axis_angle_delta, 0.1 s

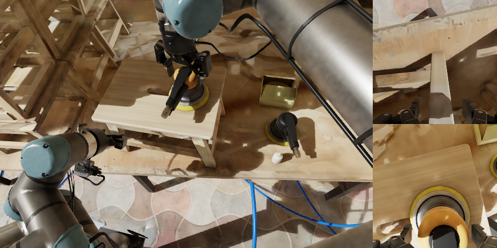R 479 140 324, 0 0 -100, -26 -97 0, 87. L 345 377 171, 59 13 -80, 1 99 17, 65. Camera 77 -3 761, 50 21 -84, 22 -97 -11

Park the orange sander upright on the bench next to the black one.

right position: 0.0 0.0 2.6; rotation: 0.72 -0.17 -0.68 0.1
left gripper: 6.6
